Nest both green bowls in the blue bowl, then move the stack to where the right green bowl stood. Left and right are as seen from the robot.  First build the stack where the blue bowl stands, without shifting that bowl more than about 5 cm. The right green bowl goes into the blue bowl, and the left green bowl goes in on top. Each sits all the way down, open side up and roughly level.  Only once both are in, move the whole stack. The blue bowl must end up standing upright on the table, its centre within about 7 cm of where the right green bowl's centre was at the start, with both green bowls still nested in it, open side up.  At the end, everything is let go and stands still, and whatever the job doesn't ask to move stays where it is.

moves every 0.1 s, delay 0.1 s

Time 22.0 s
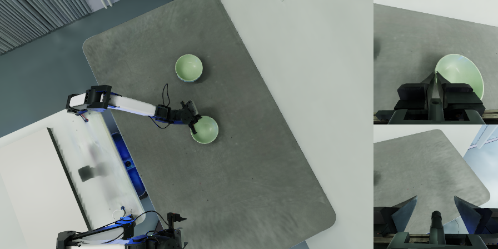C583 R500769174562578503504501400089 L516800296569572510534480408004

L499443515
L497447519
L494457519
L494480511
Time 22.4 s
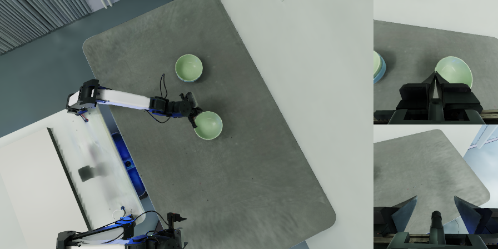C583 R500769174562578503504501400089 L517780302571569510534478408000

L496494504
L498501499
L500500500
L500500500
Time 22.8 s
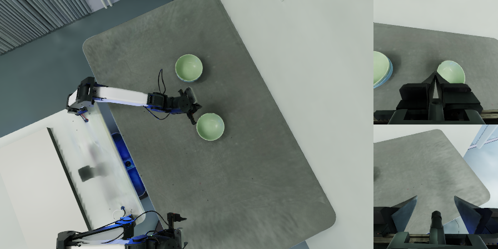C583 R500769174562578503504501400089 L516778304570570510534479408000

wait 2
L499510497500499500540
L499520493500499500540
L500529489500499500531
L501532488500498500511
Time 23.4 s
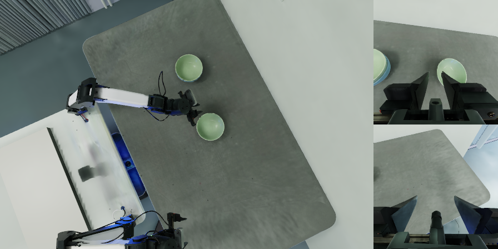C583 R500769174562578503504501400089 L515785301570571510534479408040

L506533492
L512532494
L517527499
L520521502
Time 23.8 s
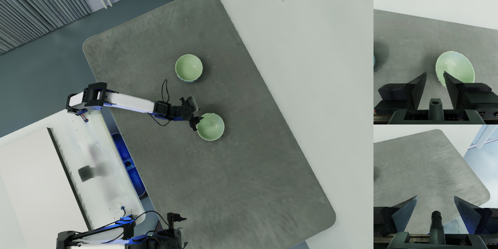C583 R500769174562578503504501400089 L518799299569572511535480409042

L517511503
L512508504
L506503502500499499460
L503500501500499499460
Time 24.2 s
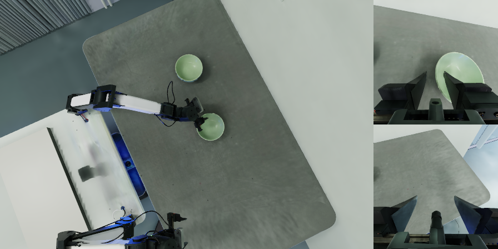C583 R500769174562578503504501400089 L523802299569571511536480409027

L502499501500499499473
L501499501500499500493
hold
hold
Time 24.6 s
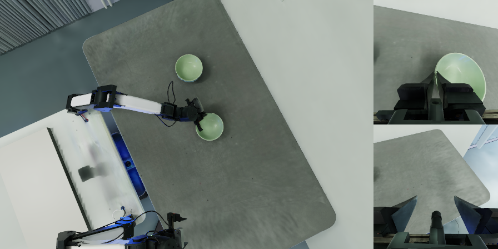C583 R500769174562578503504501400089 L523802299569571511536480409005

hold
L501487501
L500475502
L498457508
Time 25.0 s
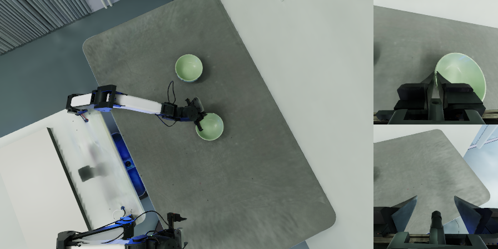C583 R500769174562578503504501400089 L523800300569572512536480409005

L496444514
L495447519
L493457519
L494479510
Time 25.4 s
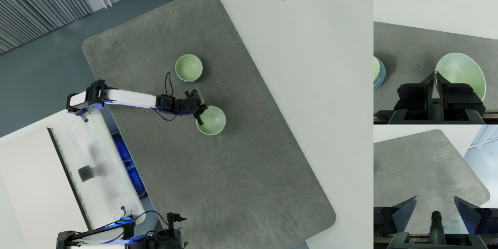C583 R500769174562578503504501400089 L522781306570570513537479410005

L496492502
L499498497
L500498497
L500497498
